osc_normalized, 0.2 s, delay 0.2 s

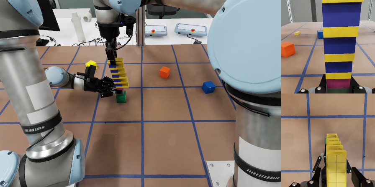R 458 119 260, 0 0 -100, -100 -1 0, 50. L 459 110 80, 1 -96 -26, -100 -1 -1, 32. Camera -138 6 668, 69 0 -72, -1 -100 -1

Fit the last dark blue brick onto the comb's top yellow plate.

[-0.025, -0.143, 0.104, 0.000, 0.000, 0.000, -0.14, 0.000, 0.000, 0.000, 0.000, 0.000, 0.000, 0.99]
